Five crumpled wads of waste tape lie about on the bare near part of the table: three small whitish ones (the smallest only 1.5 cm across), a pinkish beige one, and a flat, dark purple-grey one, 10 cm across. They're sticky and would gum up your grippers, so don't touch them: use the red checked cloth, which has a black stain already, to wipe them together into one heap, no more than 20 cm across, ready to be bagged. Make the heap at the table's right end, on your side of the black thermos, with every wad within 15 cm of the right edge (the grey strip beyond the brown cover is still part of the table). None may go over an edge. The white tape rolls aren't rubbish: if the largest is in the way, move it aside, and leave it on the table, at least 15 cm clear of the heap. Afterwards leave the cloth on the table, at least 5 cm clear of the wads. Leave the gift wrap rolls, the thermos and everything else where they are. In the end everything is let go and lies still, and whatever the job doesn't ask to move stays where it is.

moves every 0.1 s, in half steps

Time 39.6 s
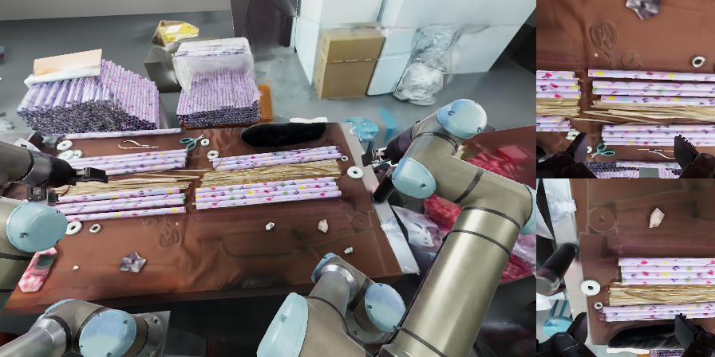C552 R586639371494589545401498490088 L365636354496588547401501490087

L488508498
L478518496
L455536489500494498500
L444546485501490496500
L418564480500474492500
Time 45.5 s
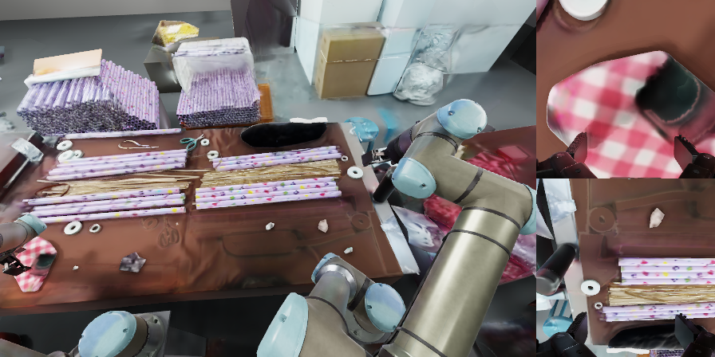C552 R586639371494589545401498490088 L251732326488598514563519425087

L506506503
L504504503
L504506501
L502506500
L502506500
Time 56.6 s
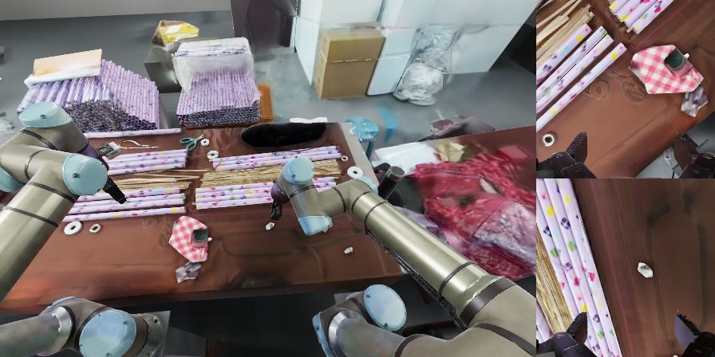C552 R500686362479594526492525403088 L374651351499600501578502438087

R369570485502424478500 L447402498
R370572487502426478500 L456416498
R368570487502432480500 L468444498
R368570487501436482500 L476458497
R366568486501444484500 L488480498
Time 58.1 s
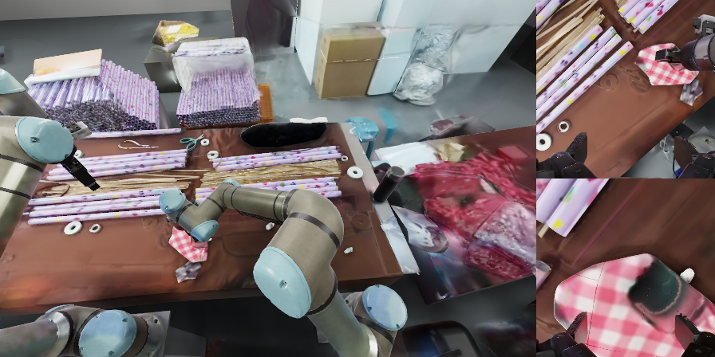C552 R412725353486598513571519432088 L365635351500600500578500438087

R452516495
R478508498
R490504498
hold
hold
R499514496
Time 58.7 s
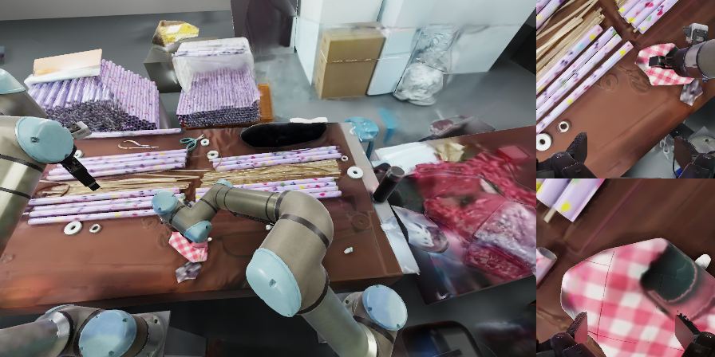C552 R408727352487598513571518432088 L365635351500600500578500438087

R500526492
R500536492500498500500
R499536494
R498530498
R500522498
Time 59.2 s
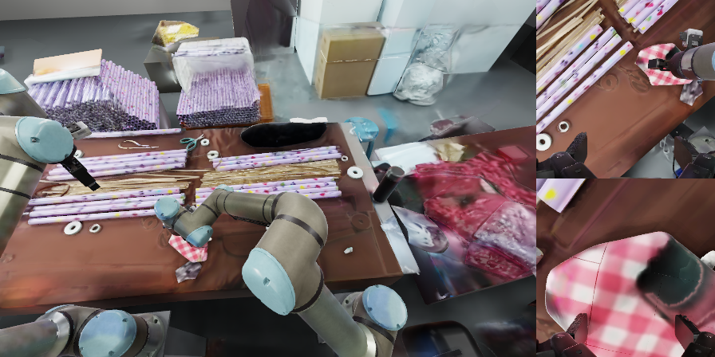C552 R407733352487598513572518433088 L365635351500600501578500438087

R500516498
R500516498
R500512498
R502508498
R502506498
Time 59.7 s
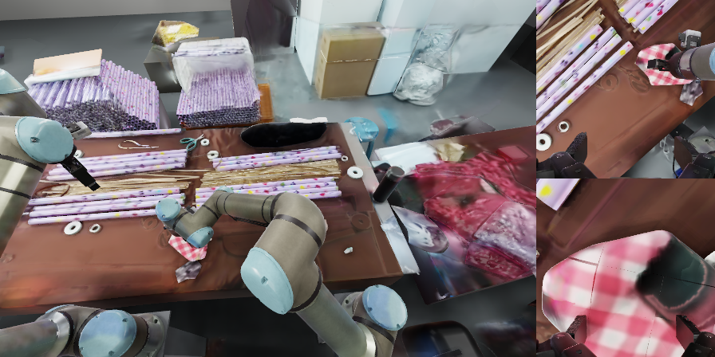C552 R407735352486598513572519433088 L365635351500600501578500438087

R502506498
R502506498
R502504498
R502504498
R502504498
R514504503
R527502507
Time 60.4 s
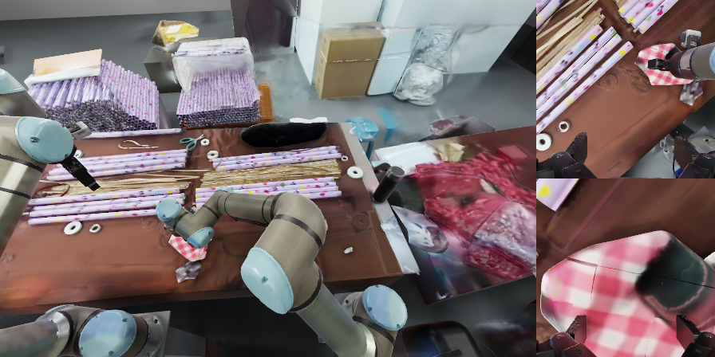C552 R408735352486598513572519433088 L365635351500600501578500438087

R556502515500498498500
R573500520
R591500526
R595500527
R597500525
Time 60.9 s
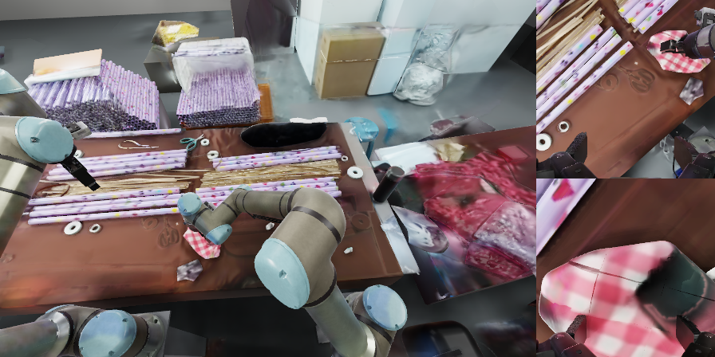C552 R426735357487598513572518433088 L365635351500600501578500438087

R598500521
R600500519
R600498519
R601498517
R599498517
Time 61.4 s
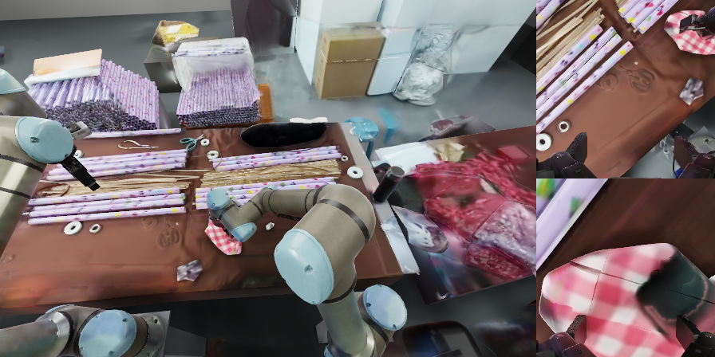C552 R446735361487598513572518433088 L365635351500600501578500438087

R599500515500502500500
R599500515
R600500511
R600498511
R594498508
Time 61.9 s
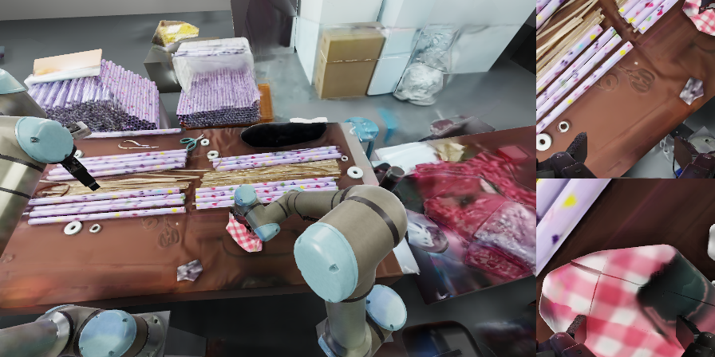C552 R469735364487598513572518433088 L365635351500600501578500438087

R590498509500502500500
R568498505
R550498504
R522500500
R510500502
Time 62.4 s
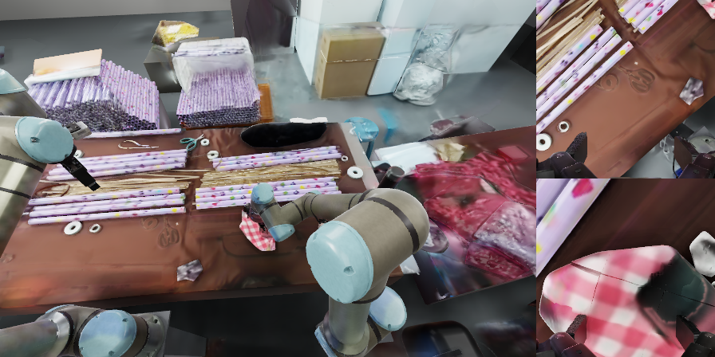C552 R484735366487598513571518432088 L365635351500600501578500438087

hold
hold
hold
hold
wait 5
R514500501
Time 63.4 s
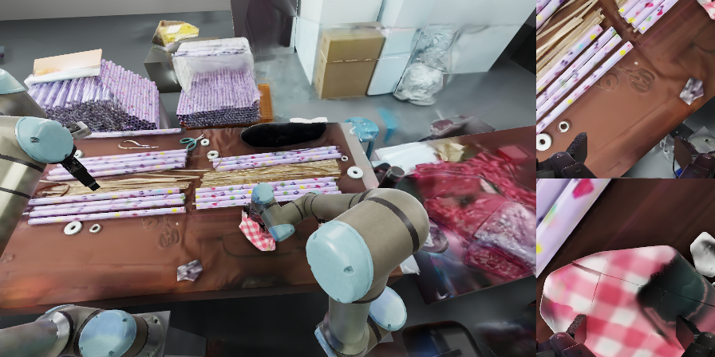C552 R484735366487598513571518432088 L365635351500600501578500438087

R528502501
R556502505
R574504508500498500500
R594502510
R598502509498496500500
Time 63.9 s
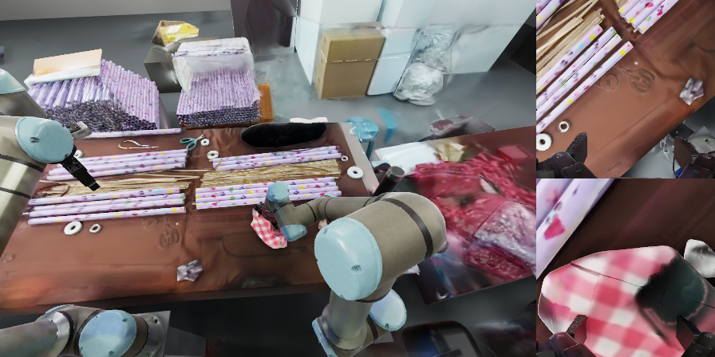C552 R496735368487598513572519433088 L365635351500600501578500438087

R602502508
R600502507
R602502508
R602502508
R603502506
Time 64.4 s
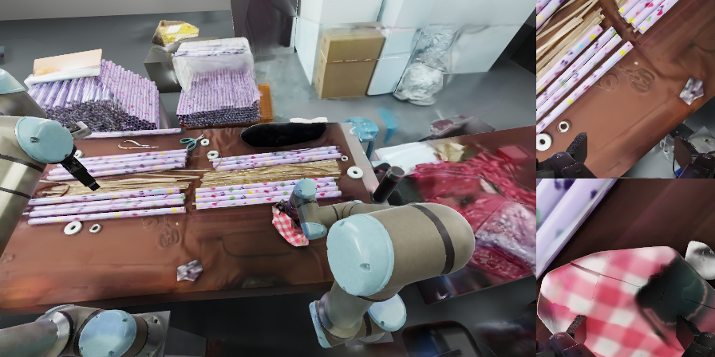C552 R522735370487598512573518434088 L365635351500600501578500438087

R601502505
R601502505
R601502505
R601500503500502500500
R601500505500504500500
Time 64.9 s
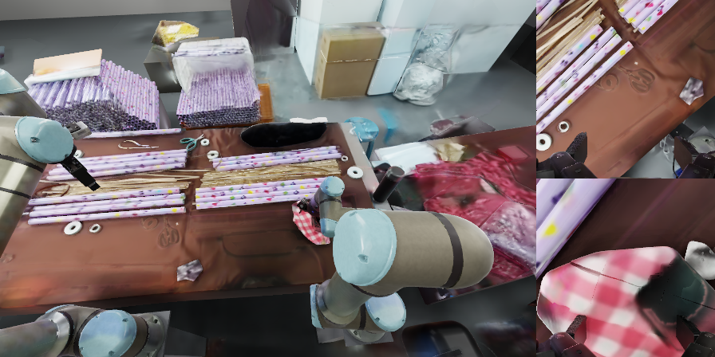C552 R543735372487598513572518433088 L365635351500600501578500438087

R601500505500506500500
R600502507500506500500
R601500505500508500500
R601500505498510500500
R599500505498514500500
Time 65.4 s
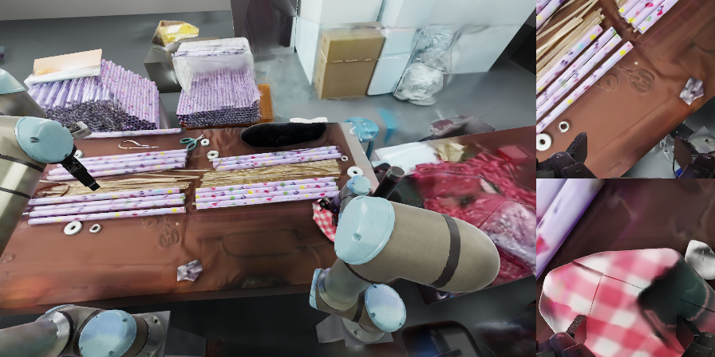C552 R568736374487598513568518429088 L365635351500600501578500438087

R597500506500514500500
R587500505500516500500
R577500503500516500500
R565500500500518500500
R561500500500516500500
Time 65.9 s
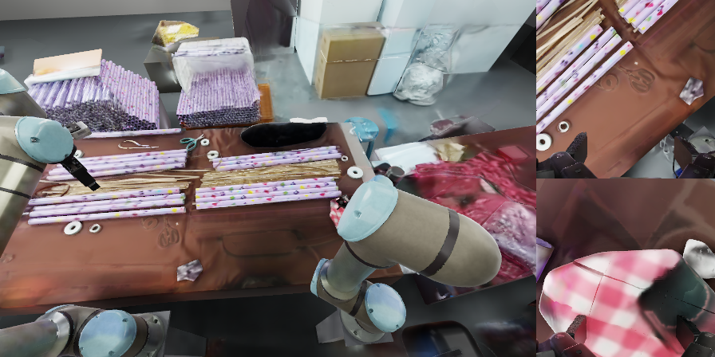C552 R585736375489598515559518421088 L365635351500600501578500438087

R555500499500516500500
R553500498498516500500
R547500499500516500500
R543500498500514500500
R525500499500508500500
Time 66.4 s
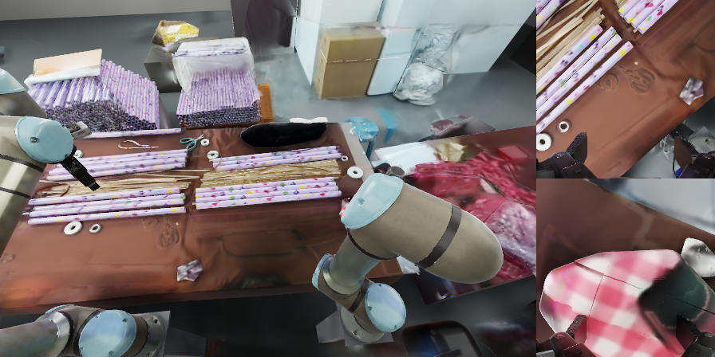C552 R598735374491598516548519414088 L365635351500600501578500438087

R509500498
hold
hold
hold
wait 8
R485500501500496500500
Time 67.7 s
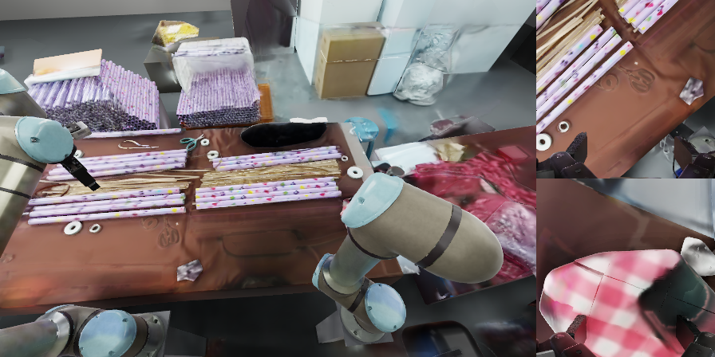C552 R598735374491598516548518414088 L365635351500600501578500438087

R471502504500492500500
R440502505500484500500
R422504503500480500500
R394504498500472500500
R381504495500470500500
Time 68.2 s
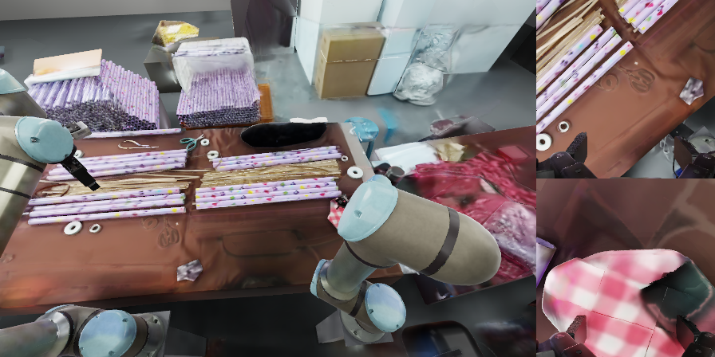C552 R582736375489598515560518422088 L365635351500600501578500438087

R370502487500470500500
R369502483500472500500
R370502479500474500500
R370502479498476500500
R370504479498482502500
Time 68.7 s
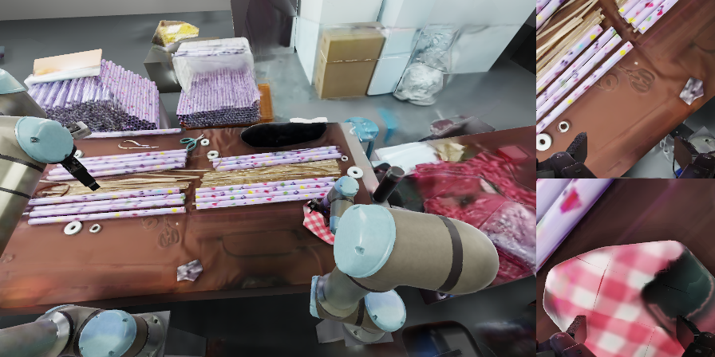C552 R552736372487598512575518437088 L365635351500600501578500438087

R369502481498488502500
R371504481500494500500
R371502481500496500500
R371504481
R371504481498496502500
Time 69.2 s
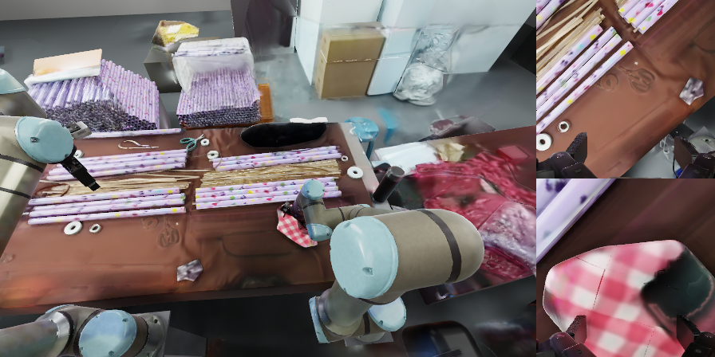C552 R522736368485598512578519440088 L365635351500600501578500438087

R371504481
R373504482
R371504481
R371504481500498500500
R371504481
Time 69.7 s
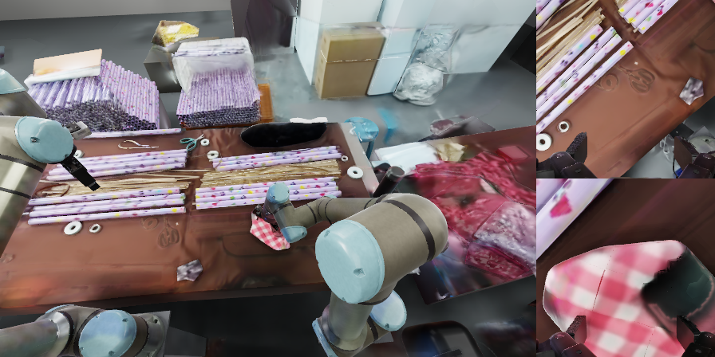C552 R495735365485598511579519441088 L365635351500600501578500438087

R373504483498496500500
R373504483
R373504483498496498500
R373504483
R372506485
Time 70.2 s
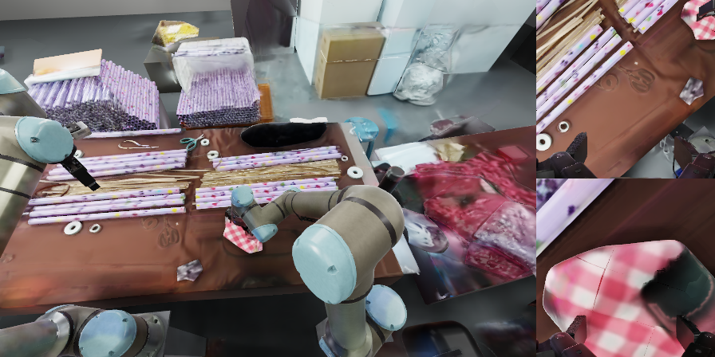C552 R462735361485598511580518443088 L365635351500600501578500438087

R372506485500498500500
R372506485
R375506484
R372506485
R372506485
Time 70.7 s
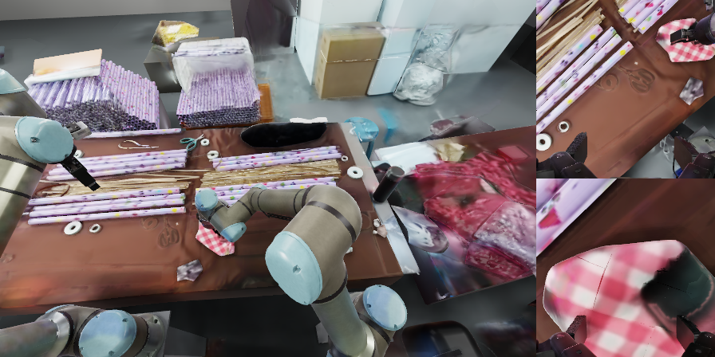C552 R432735359485598511581519444088 L365635351500600501578500438087

R372506485
R374506486
R374508486
R374508488
R372508487
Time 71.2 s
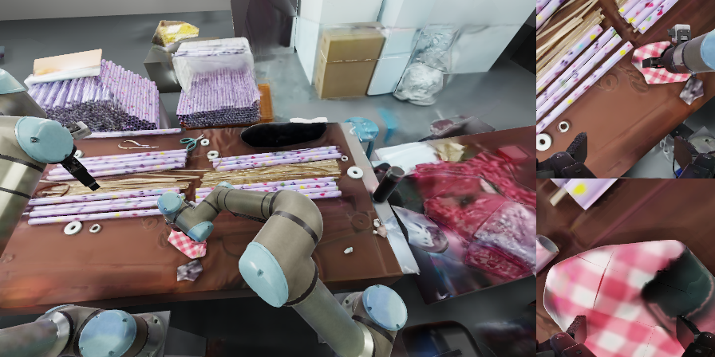C552 R403735356485598511581519444088 L365635351500600501578500438087

R376508486
R380508487
R400508481
R414508473
R430508442
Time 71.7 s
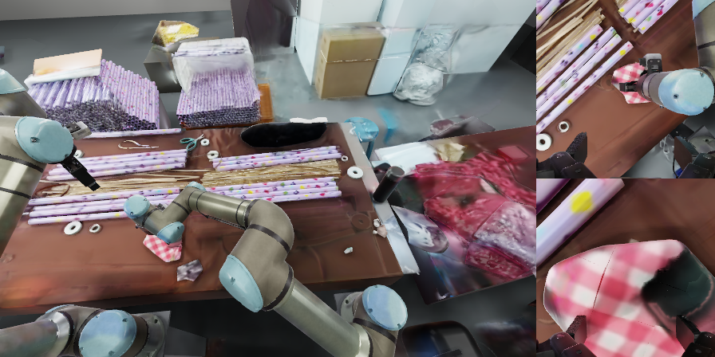C552 R380735353485598511581519444088 L365635351500600501578500438087

R436508418498502500500
R456510392
R468510382
R486508385
R494506395
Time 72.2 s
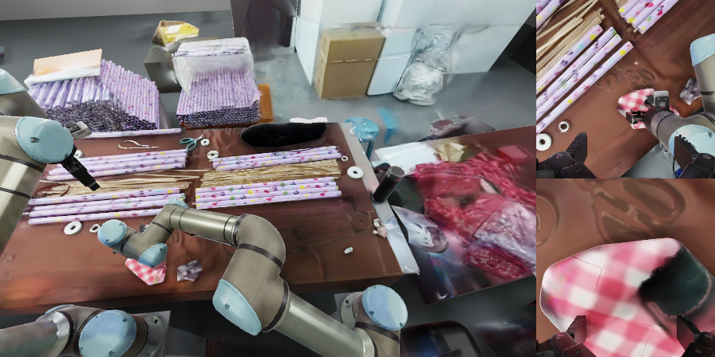C552 R369735328485598511580519443088 L365635351500600501578500438087

R502506425
R503506444
R503506472
R503506486
R503506496
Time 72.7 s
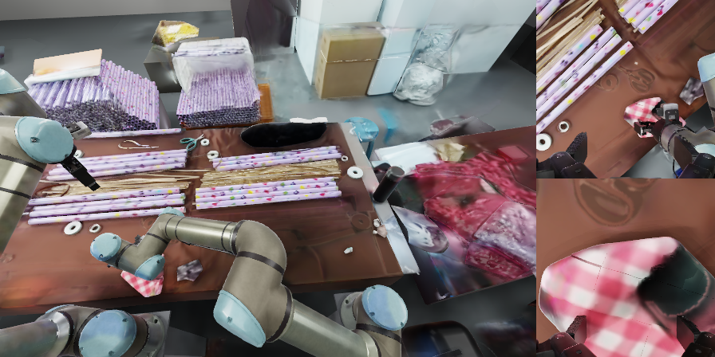C552 R369735319485598511580518443088 L365635351500600501578500438087

R502506498
R502506498
R502506498
R502506498
R502506498
R518504500
R532504502
R564504506
R580504509500498500500
R600504511
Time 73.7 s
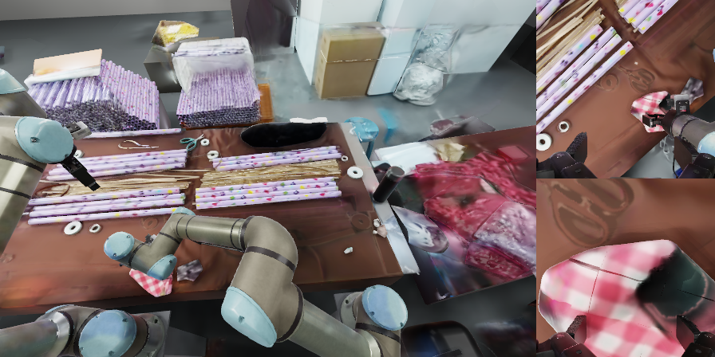C552 R381735320485598511581519444088 L365635351500600501578500438087

R604506510
R608506511
R608504509
R606504508
R606504508
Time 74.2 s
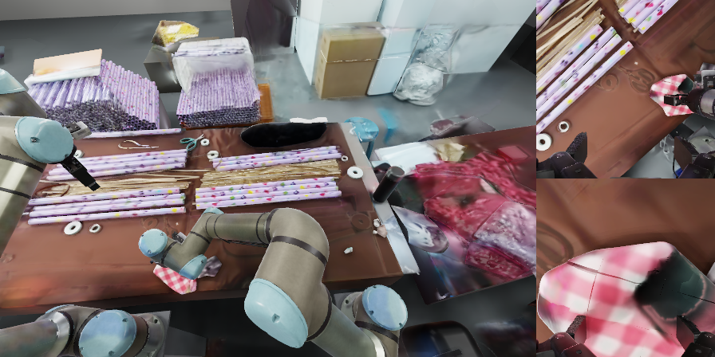C552 R404735323484598511581519444088 L365635351500600501578500438087

R606504510
R608504511
R602504510
R598504509
R576504507
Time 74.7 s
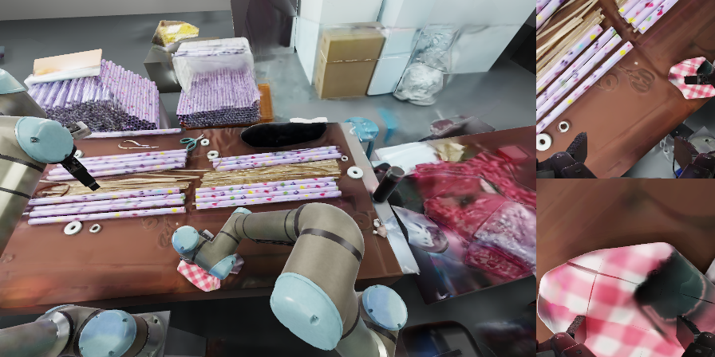C552 R427735325484598511581519444088 L365635351500600501578500438087

R558504505
R526504503
R512504500
hold
R502504500
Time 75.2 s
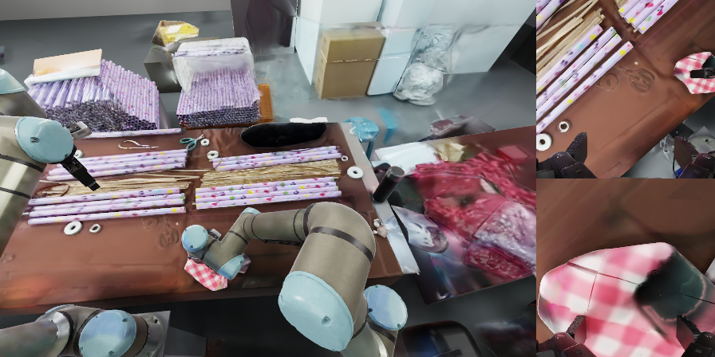C552 R432735325485598511581519444088 L365635351500600501578500438087

R502504500
R502504500
R502504498
R502504498
R502504498
R502504500
R516502501
R530502504
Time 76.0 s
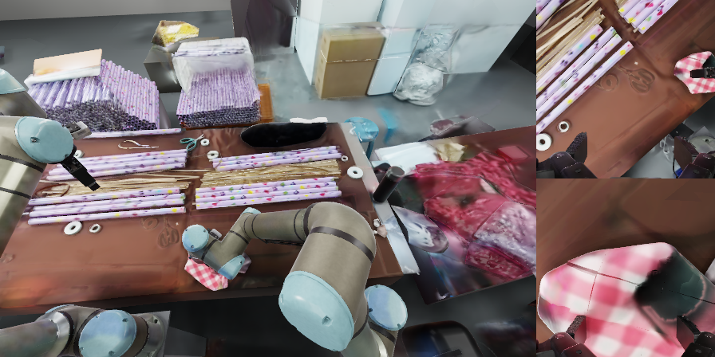C552 R433735326485598511581519444088 L365635351500600501578500438087

R558502505498502498500
R574504508500504500500
R592504510500506500500
R598502511
R602502510498504498500
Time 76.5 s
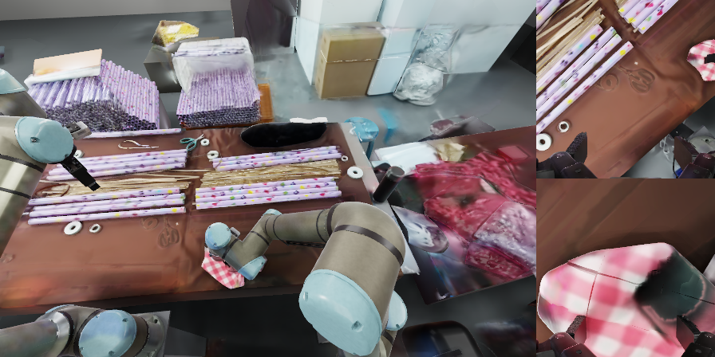C552 R452735328485598511579519442088 L365635351500600501578500438087

R602502510
R600502509498504500500
R602502510
R600502509500504500500
R600502509
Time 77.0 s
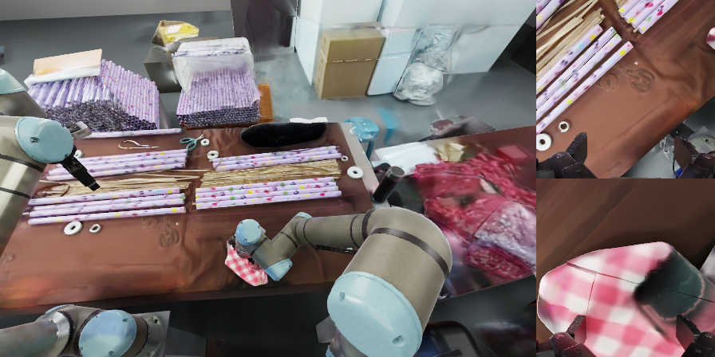C552 R475735330486598511578518440088 L365635351500600501578500438087

R600502507
R600502507
R600502507500502500500
R600502507
R600502507
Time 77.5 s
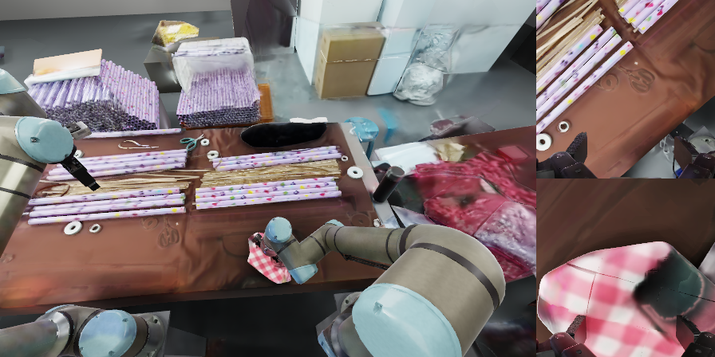C552 R498735332486598512577519439088 L365635351500600501578500438087

R600502507
R601504505
R599504505
R599502503
R599502503498498500500
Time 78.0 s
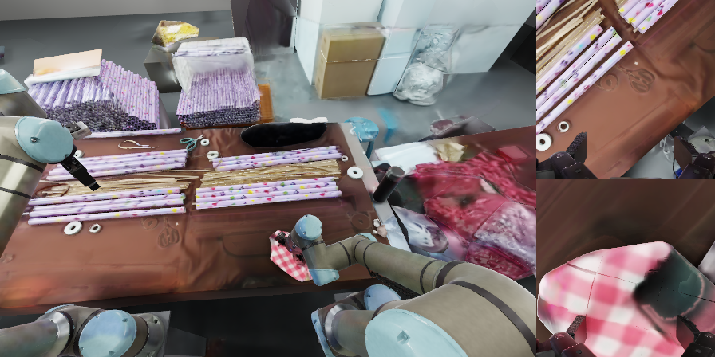C552 R520735334486598512577519439088 L365635351500600501578500438087

R602502501
R601502503
R601502505
R598502509
R591502512
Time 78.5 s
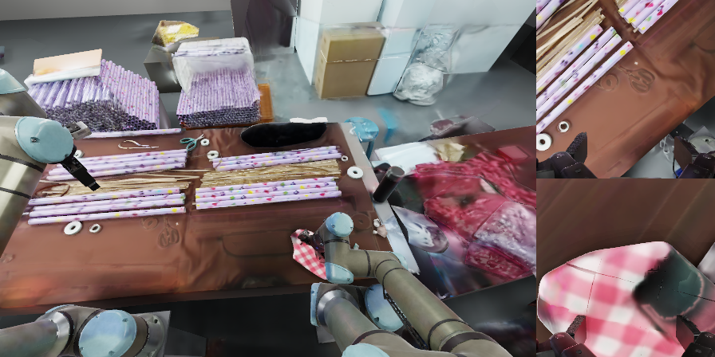C552 R541735335486598511578518440088 L365635351500600501578500438087

R587502513
R565502511
R549502508
R522502502
R508502500
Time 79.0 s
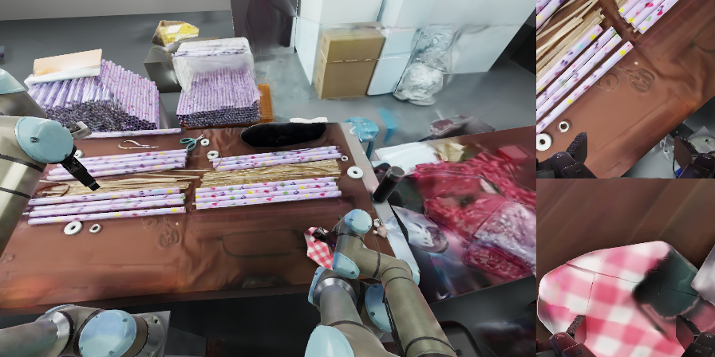C552 R556735338486598511578518439088 L365635351500600501578500438087

hold
hold
hold
hold
hold
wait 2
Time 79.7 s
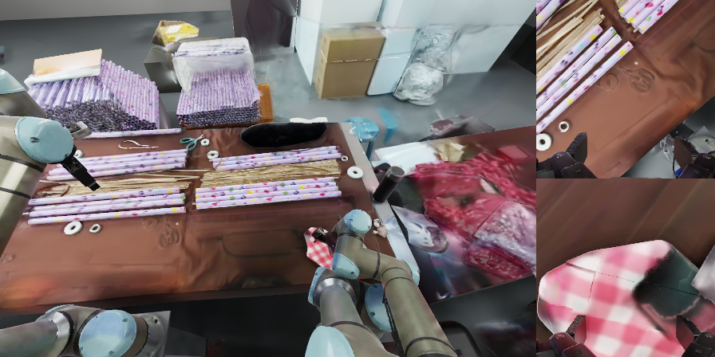C552 R556736338486598511578518439088 L365635351500600501578500438087

R484502497
R469502494
R457502492
R459502490
R475502493
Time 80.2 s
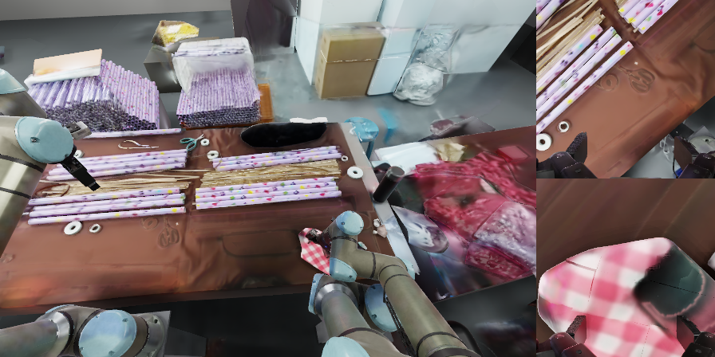C552 R549736336486598511577518439088 L365635351500600501578500438087

R491500496
hold
hold
hold
hold
R504500489
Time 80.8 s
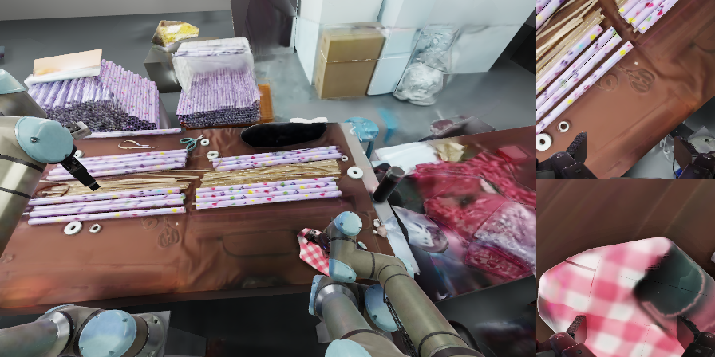C552 R548736336486598511578518439088 L365635351500600501578500438087

R510500478
R521500478
R527500485500498500500
R544500494
R555500500
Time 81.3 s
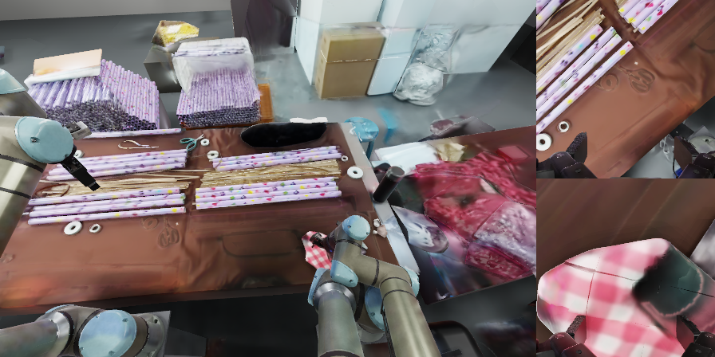C552 R553736333486598511578518440088 L365635351500600501578500438087

R564500504
R564500506
R566500507
R566500509
R555500509
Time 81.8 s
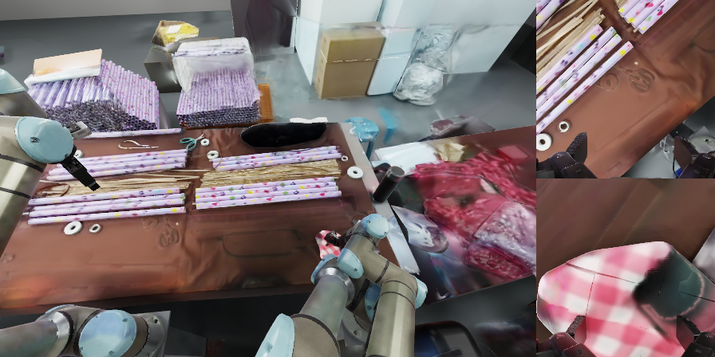C552 R569736334485598511578518440088 L365635351500600501578500438087

R543500508
R524500505
R512498502
hold
hold
